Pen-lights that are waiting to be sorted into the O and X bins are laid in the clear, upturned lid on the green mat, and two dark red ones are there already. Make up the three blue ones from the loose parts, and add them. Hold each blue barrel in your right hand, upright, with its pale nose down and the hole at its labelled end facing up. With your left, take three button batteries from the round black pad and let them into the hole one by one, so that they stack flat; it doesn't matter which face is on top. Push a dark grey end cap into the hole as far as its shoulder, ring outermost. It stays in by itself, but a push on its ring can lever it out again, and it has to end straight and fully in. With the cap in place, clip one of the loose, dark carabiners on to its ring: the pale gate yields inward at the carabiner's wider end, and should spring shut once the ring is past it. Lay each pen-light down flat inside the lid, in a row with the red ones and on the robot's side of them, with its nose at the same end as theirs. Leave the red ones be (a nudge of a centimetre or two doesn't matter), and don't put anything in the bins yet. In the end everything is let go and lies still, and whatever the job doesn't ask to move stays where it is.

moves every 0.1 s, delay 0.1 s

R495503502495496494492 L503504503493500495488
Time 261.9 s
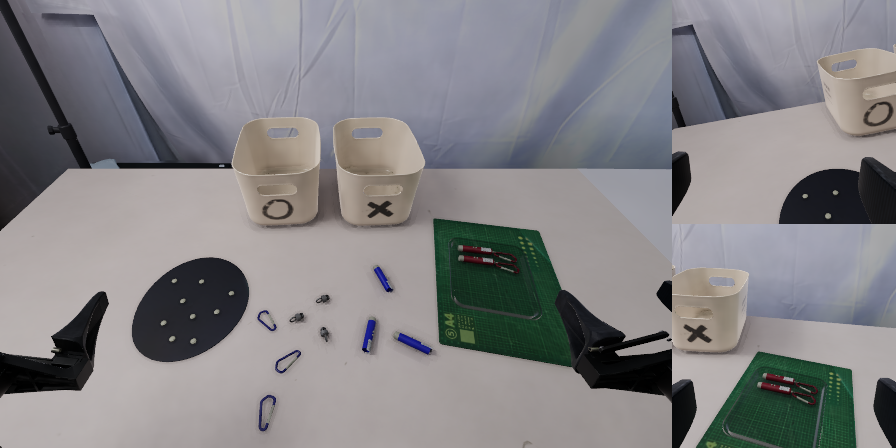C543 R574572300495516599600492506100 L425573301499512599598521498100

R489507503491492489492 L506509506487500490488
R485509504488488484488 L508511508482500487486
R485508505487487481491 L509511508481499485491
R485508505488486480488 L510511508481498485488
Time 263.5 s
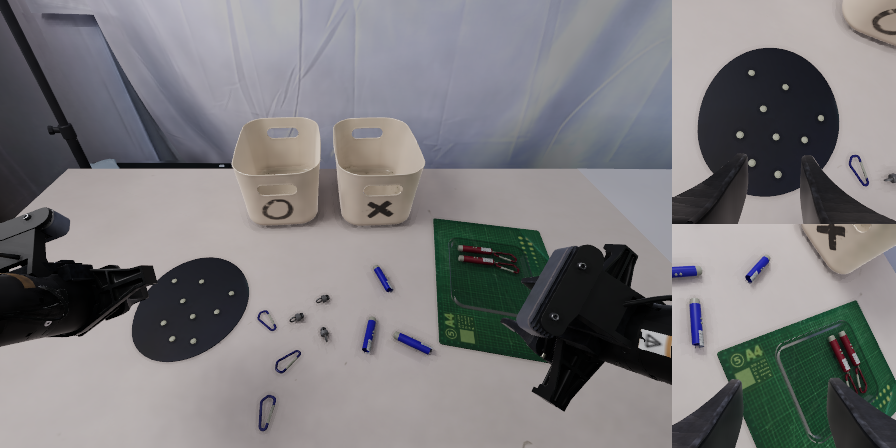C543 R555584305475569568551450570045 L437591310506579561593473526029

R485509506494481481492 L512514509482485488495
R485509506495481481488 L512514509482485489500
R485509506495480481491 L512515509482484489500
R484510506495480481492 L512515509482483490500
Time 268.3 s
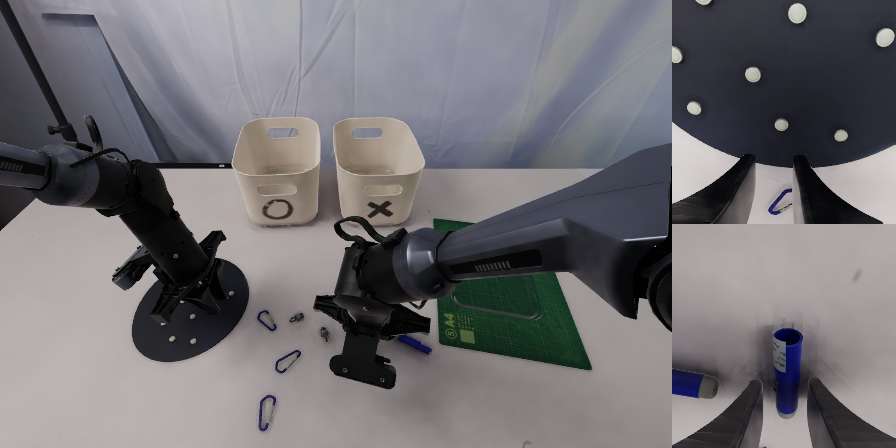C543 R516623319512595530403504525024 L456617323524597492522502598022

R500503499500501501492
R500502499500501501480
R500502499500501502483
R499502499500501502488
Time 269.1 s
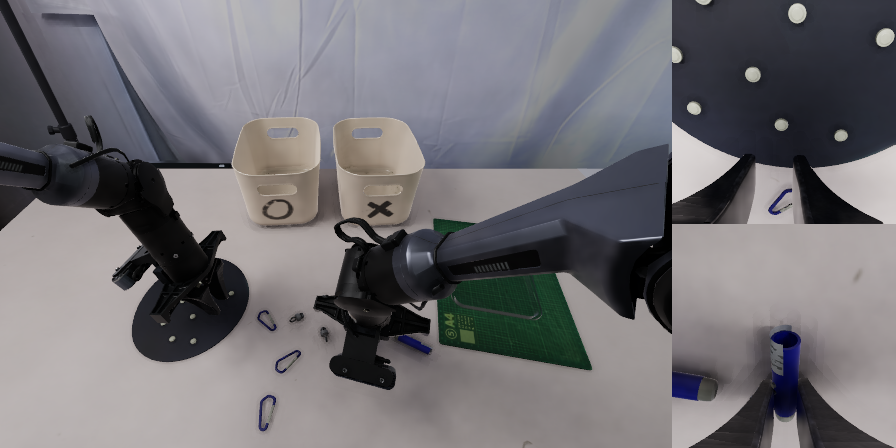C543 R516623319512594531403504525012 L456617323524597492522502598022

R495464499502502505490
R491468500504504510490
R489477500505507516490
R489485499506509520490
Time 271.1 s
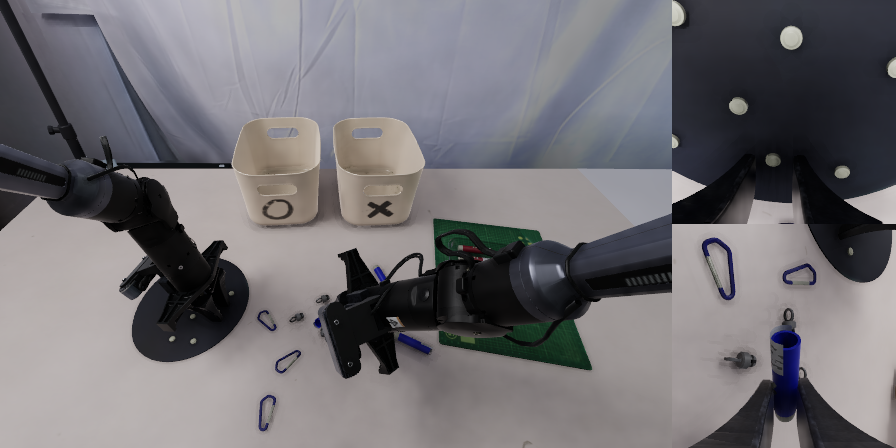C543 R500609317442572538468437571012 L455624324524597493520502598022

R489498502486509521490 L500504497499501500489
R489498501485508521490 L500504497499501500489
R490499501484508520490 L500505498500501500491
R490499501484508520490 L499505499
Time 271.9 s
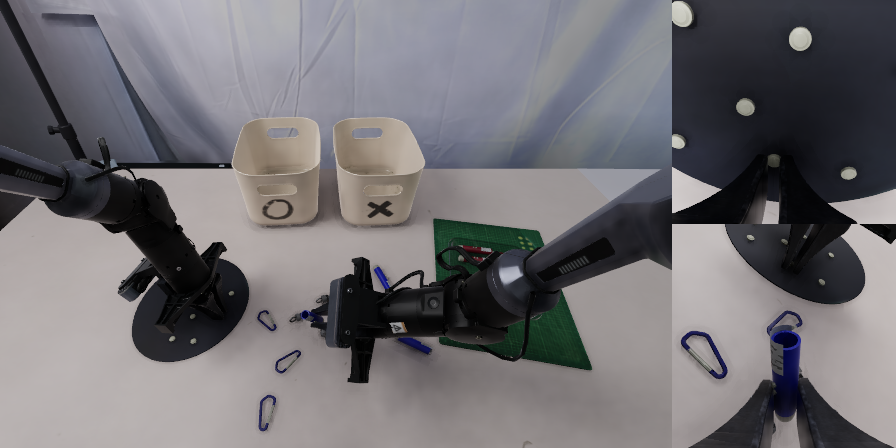C543 R493612316421555527506462592012 L454624324525596492520503598007

R491497502483505518490 L509468499500501501494
R491496503484504517490 L517460496
R492494504489503514490 L518466493
R492493505490503513490 L521469490
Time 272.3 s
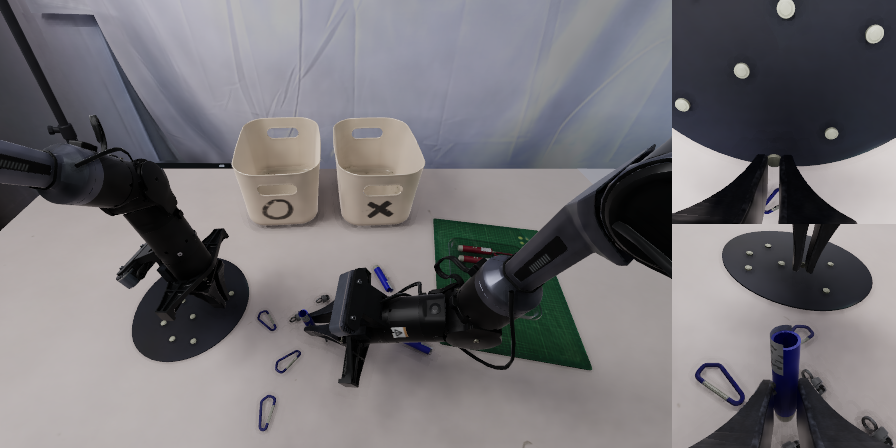C543 R490613315414546522516484597012 L457616325525597494520501598007

R493494505490503513490 L525469488
R493494506489503512490 L527469488
R495494506493502509490 L528467488
R497493506498501506490 L529467487
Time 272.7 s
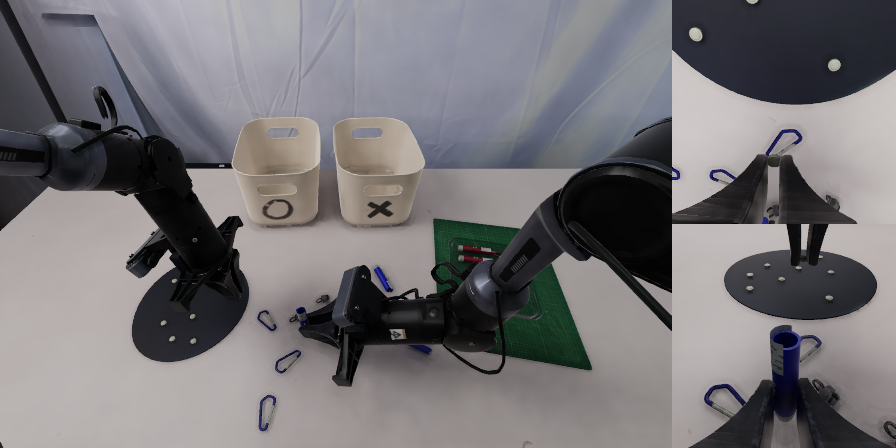C543 R489613314410539519520499598012 L466607322525597493520502598007

R498493506501501504490 L528468487
R498494506502501503490 L529469487
R499494506 L529471487
R499494506 L527474487
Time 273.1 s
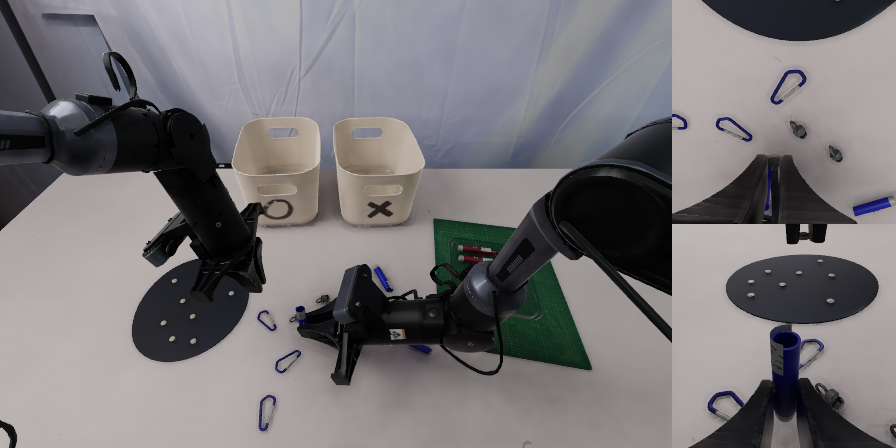C543 R488613314409537518520502598012 L476598319525597493521502598007

R499495505 L516482490
R499497504 L514489492
R500498503 L514493493
R500499502 L516495493
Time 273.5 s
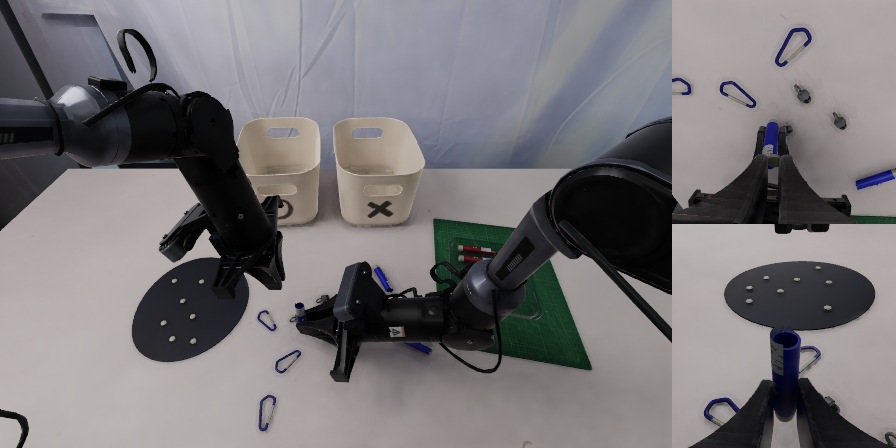C543 R488612315408535519520501598012 L484594317525597493520502598007

L514497494
L511498495
L508500497
L506502497
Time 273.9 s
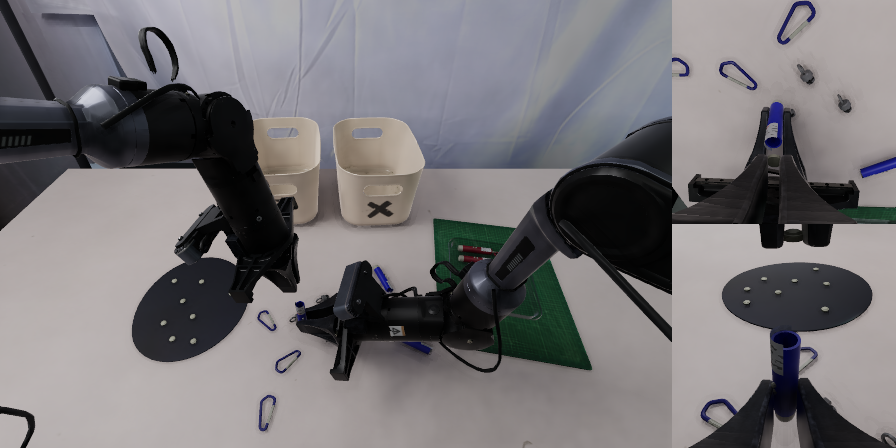C543 R488612316408535519521501598012 L489593315525597493521502598007

L505504498
L504505499
L503505499
L502503499
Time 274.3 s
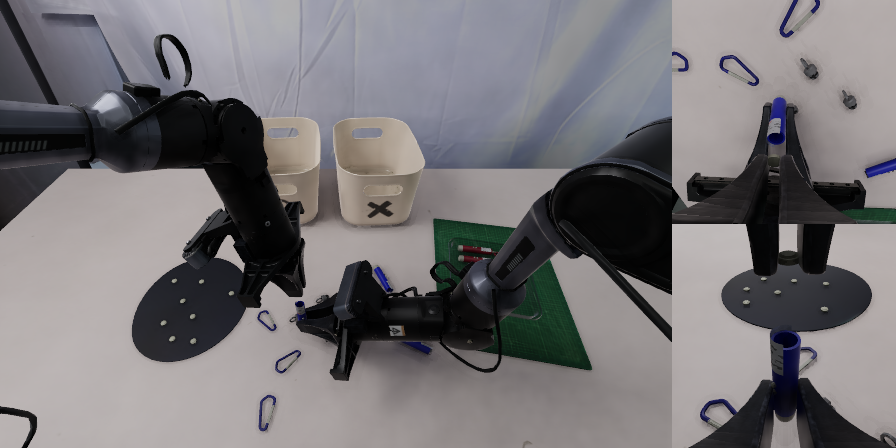C543 R488612316408535520521501598012 L490595315524597492521503598007

L500501498
L499500498
L499500498
L499500498
L498500498
L498500499
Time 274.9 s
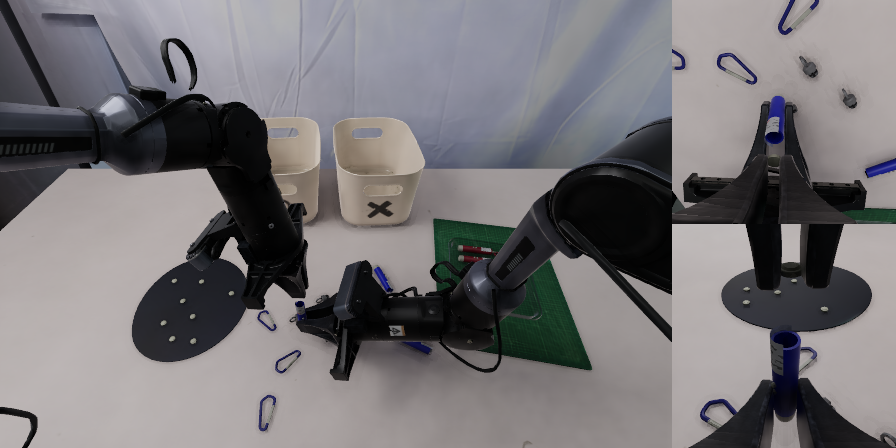C543 R488612316408535520521501598012 L491595314524597492521503598007

hold
hold
hold
hold
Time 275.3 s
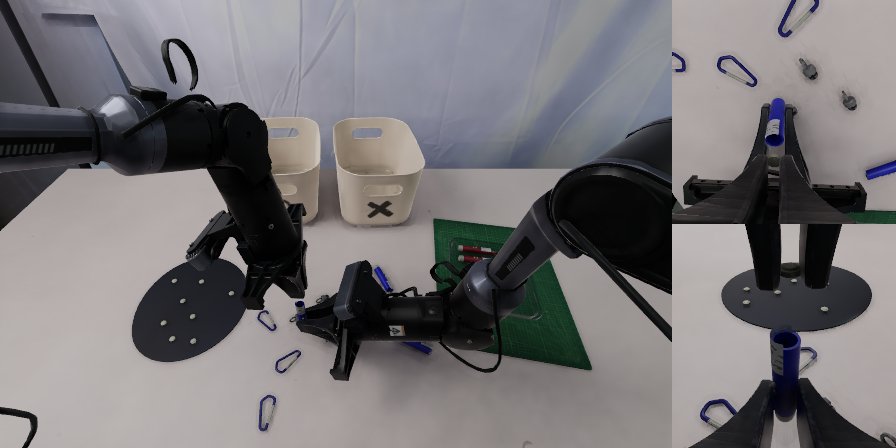C543 R488612316408535520521501598012 L491596315523597492521503598007

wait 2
L502502499
L503504499
L503505499
L504506500
L505508500
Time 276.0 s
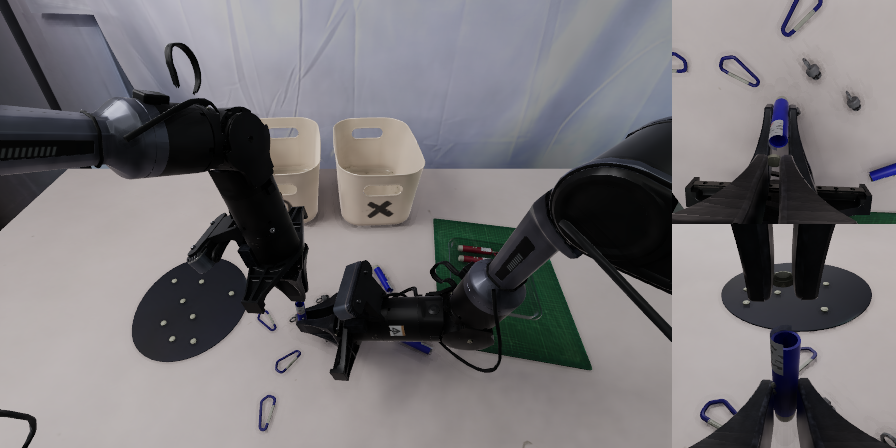C543 R488612316408535520521501598012 L491596314523597492522503598007

L504508500
L503506500
L502504500
L501503500
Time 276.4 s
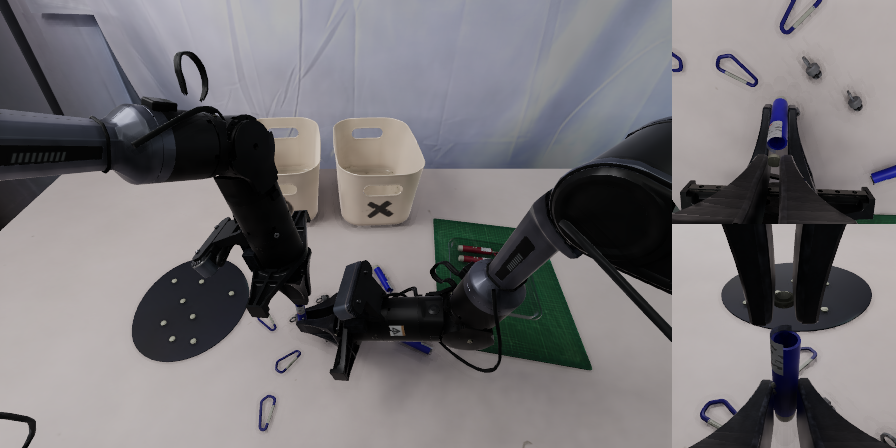C543 R488612316408535520521501598012 L492598314523597493522502598007

L501503500
L501502500
hold
hold
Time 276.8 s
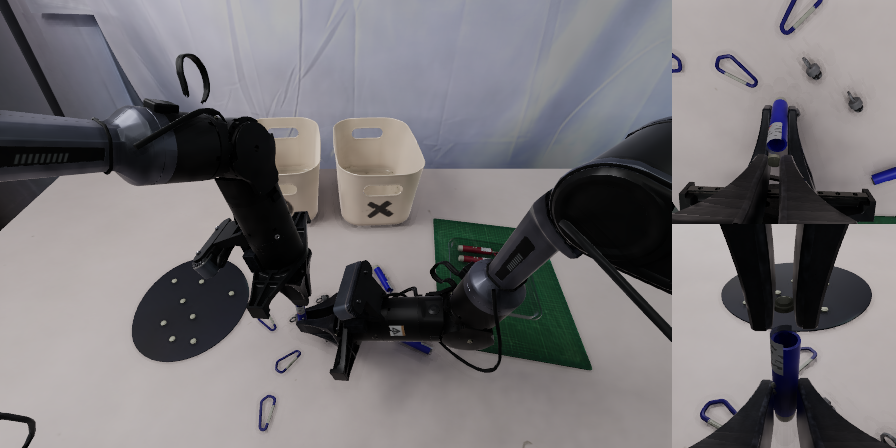C543 R488612316408535520521501598012 L492598314523597493522502598007

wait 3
L502502500
L503505499
L504506499
L503506499
L502506499
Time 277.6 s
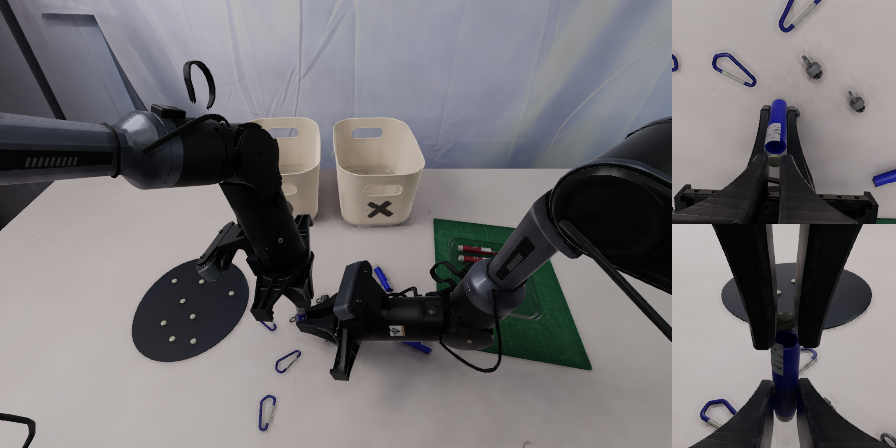C543 R488612316408535520521501598012 L493600314523597492522503598007

L500504500
L500503500
hold
hold
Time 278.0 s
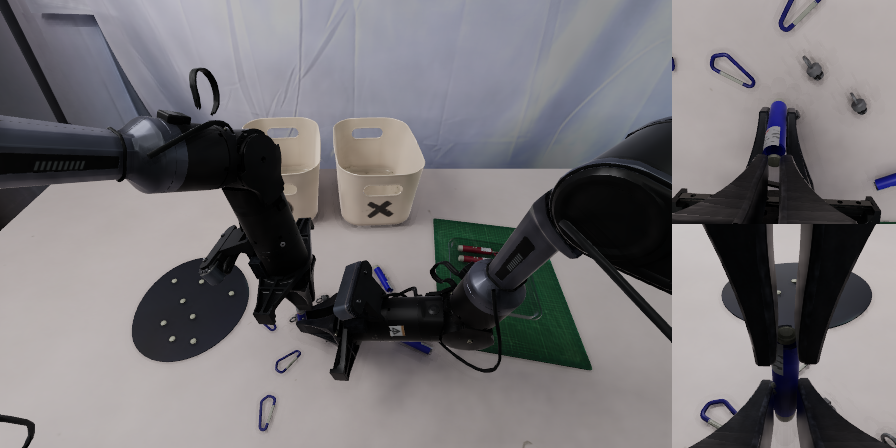C543 R488612316408535520521501598012 L493601314523597492521503598007

hold
hold
L500500500500500500514
L500500499500500500507
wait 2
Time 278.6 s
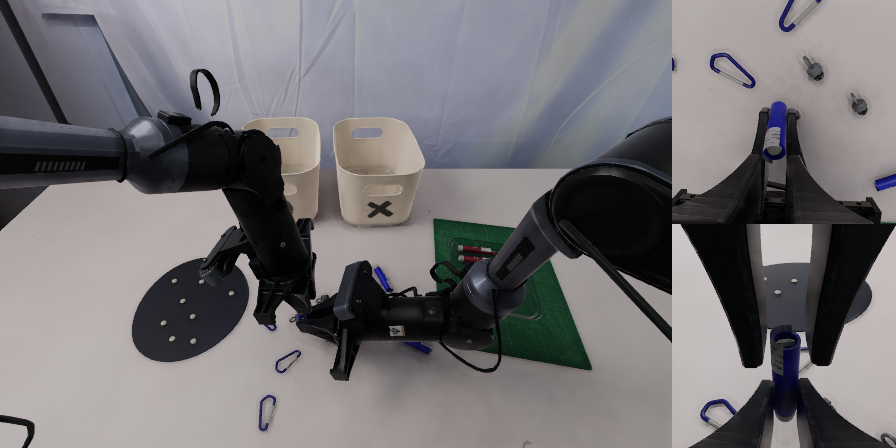C543 R488612316408535520521501598012 L493602313523597492521503598015

hold
hold
hold
L493494502
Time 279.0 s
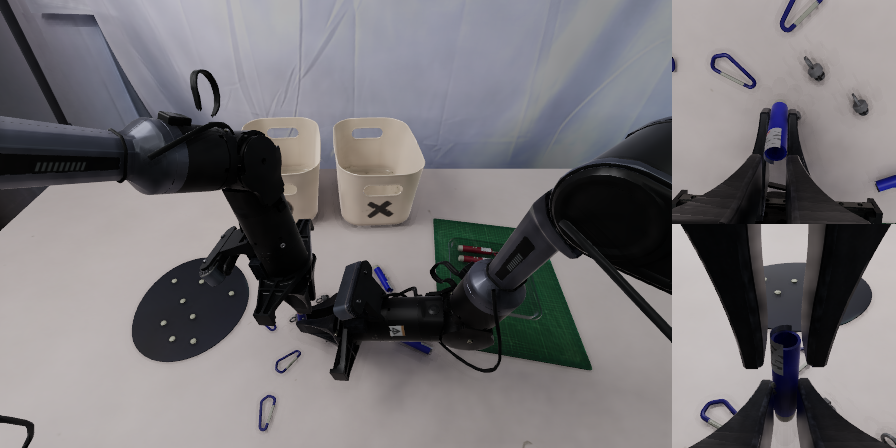C543 R488612316408535520521501598012 L493602313523597492521503598014

L487488503501500499500
L474489507502500499500
L463492510503500499500
L467497508
L469505512500500501505
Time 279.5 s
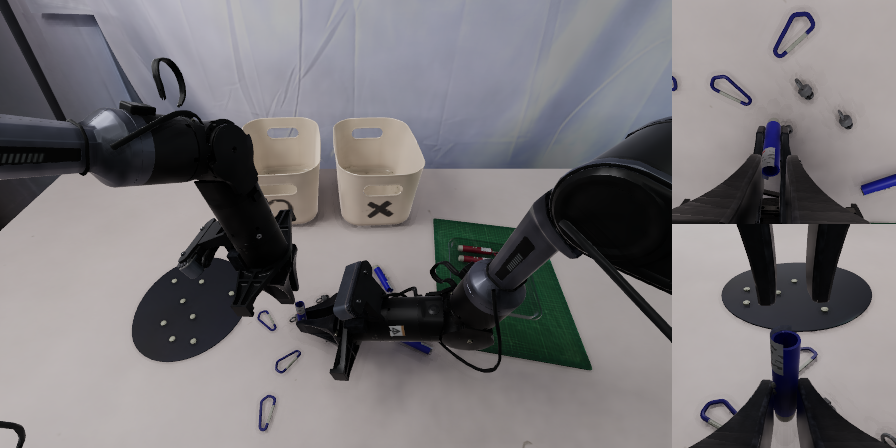C543 R488612316408535520521501598012 L486599316524597495520500598014

L470511517499500501505
L470514519
L468518521
L468520522
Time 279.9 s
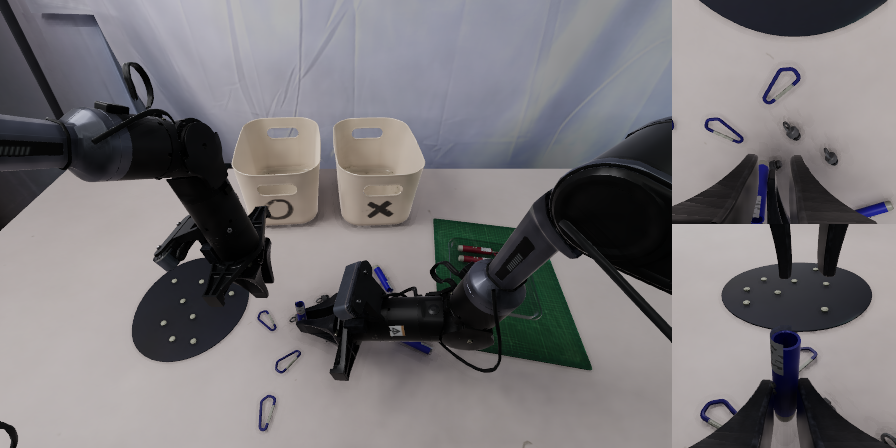C543 R488612316408535520521501598012 L476602321524597495519501598018

L470519521
L471518522
L473516521500501500500
L476514521
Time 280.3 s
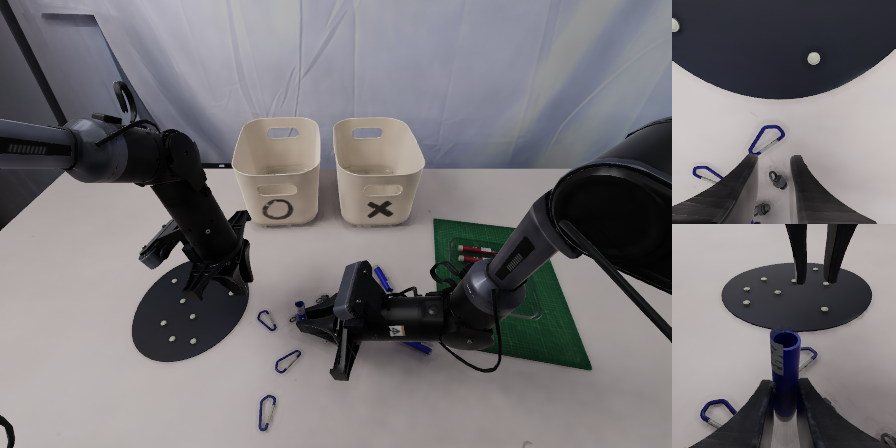C543 R488612316408535520521501598012 L466609327523597492519503598018

L481510519
L488506514
L492507510
L494508508501501499500
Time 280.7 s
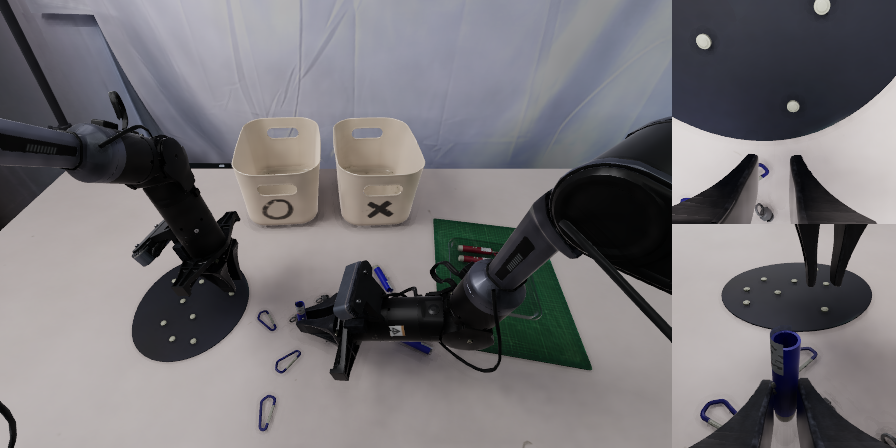C543 R488612316408535520521501598012 L460613331523597492520503598018

L495509507
L495509506
L495508506
L495508505
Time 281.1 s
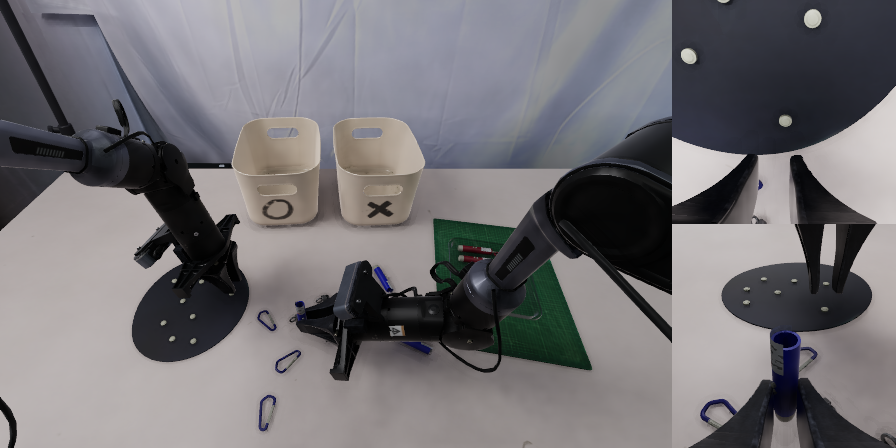C543 R488612316408535520521501598012 L459616332524597492521503598018

L495509504
L495508503
L496505502
L497503501
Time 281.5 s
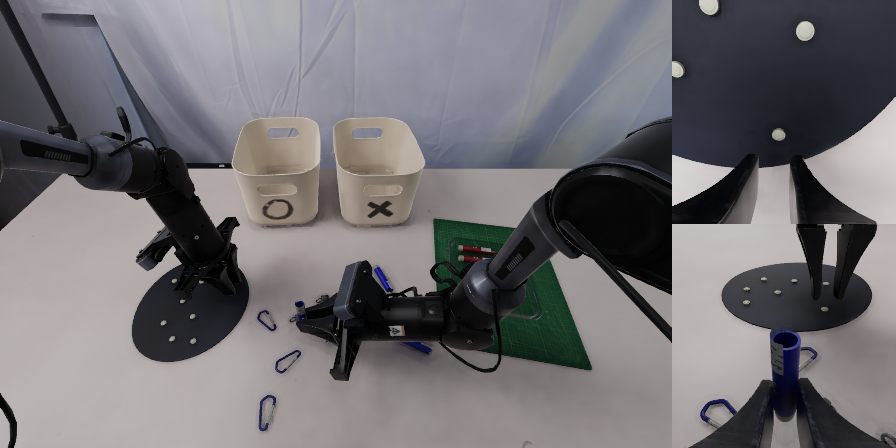C543 R488612316408535520521501598012 L459618334524597493521502598018

L497501501
L497501501
L497501501
L497501501
L498501501
hold
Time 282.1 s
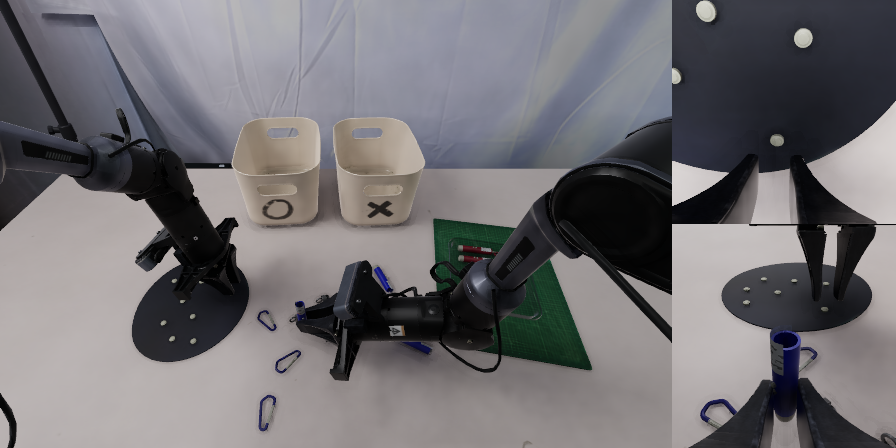C543 R488612316408535520521501598012 L458619334524597493520502598018

hold
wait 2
L501507499
L502514499
L502517498
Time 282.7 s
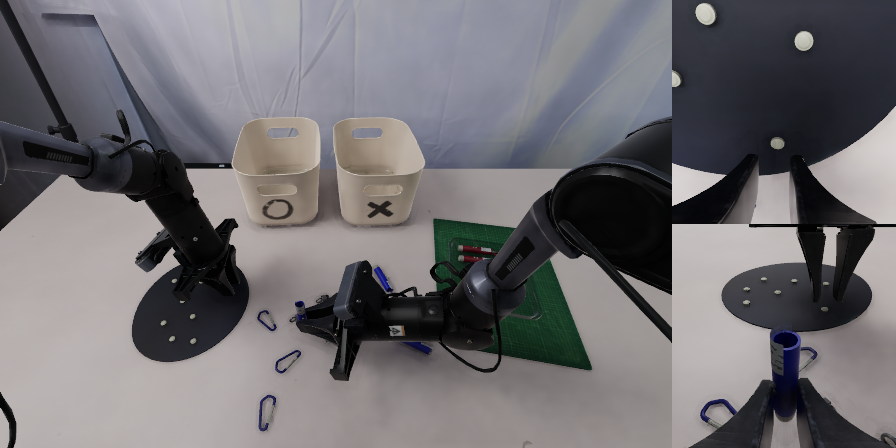C543 R488612316408535520521501598012 L458620334524597493521502598018

L501516498
L501510498
L501505498
L501504497499501500493
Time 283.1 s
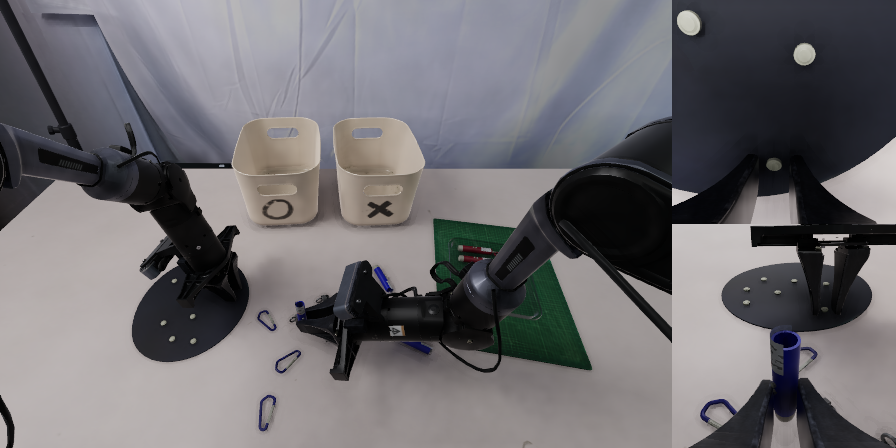C543 R488612316408535520521501598012 L458624334524597493520502598018

L501504497499501500493
L501504498499501500492
L501504499500501500495
L502504500500500500491
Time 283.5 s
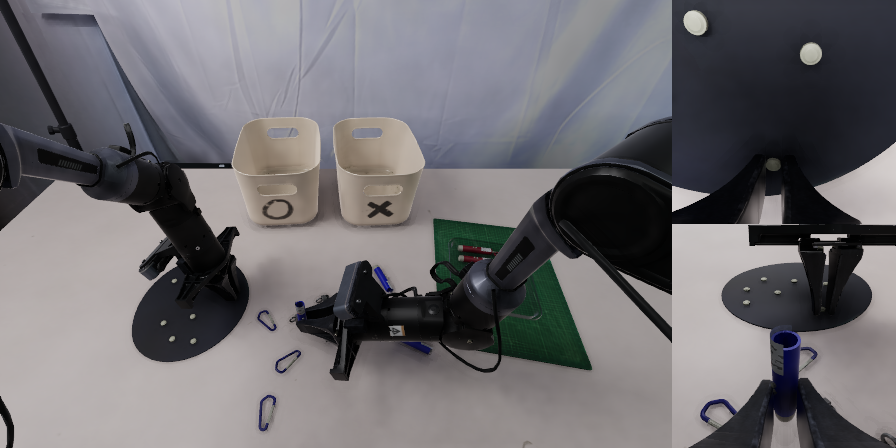C543 R488612316408535520521501598012 L458624333524597492521503598009

L502504501500500500492
L502491501500500500494
L502478502501500500493
L511466495500500500494
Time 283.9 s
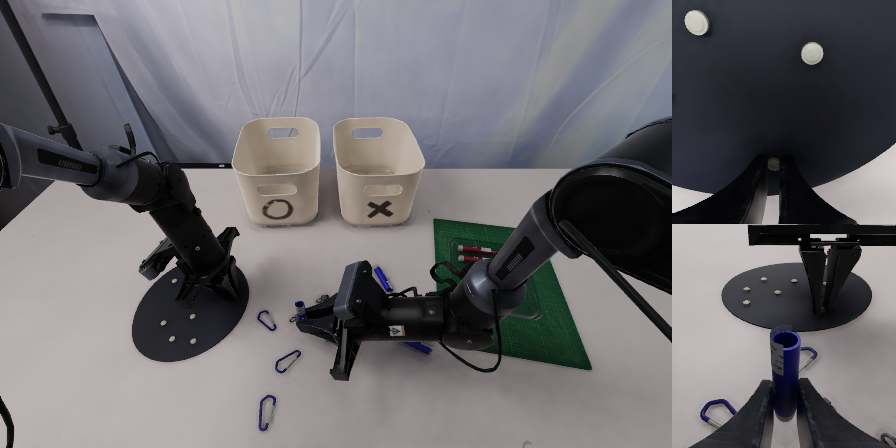C543 R488612316408535520521501598012 L458623333525597492521503598007

L520457487
L530456476
L536457470
L538459466
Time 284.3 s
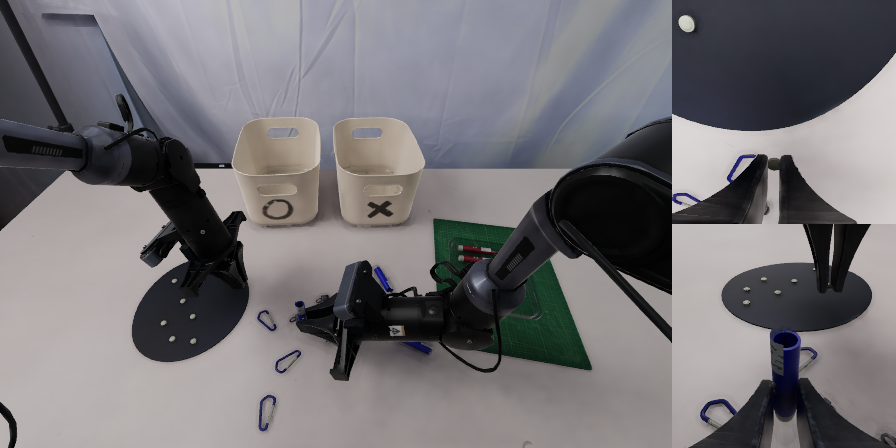C543 R488612316408535520521501598012 L465611331525597494521501598007

L538461464
L535467466
L530472471
L525476478
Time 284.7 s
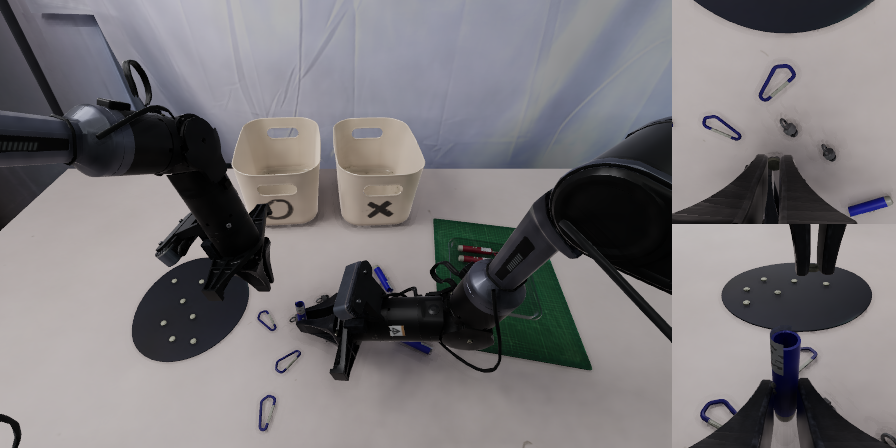C543 R488612316408535520521501598012 L479600321526596493521502598007

L515483486
L514489490
L514494492
L515495493
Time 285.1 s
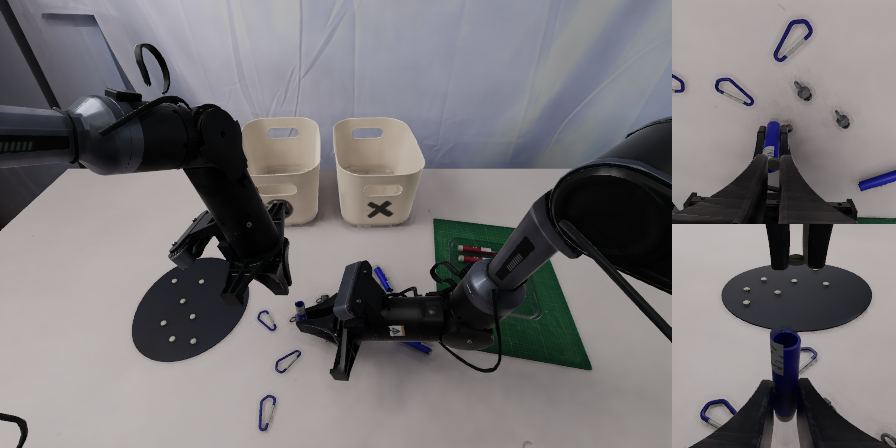C543 R488612316408535520521501598012 L486596316525596493521502598007

L513497494
L511498495
L508500497
L506502498
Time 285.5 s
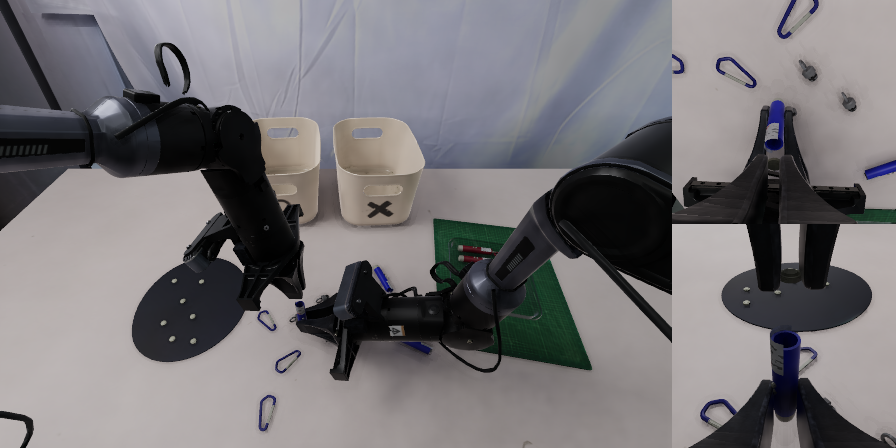C543 R488612316408535520521501598012 L490596315525596492521502598007

L504504499
L504505499
L504504499
L502503499
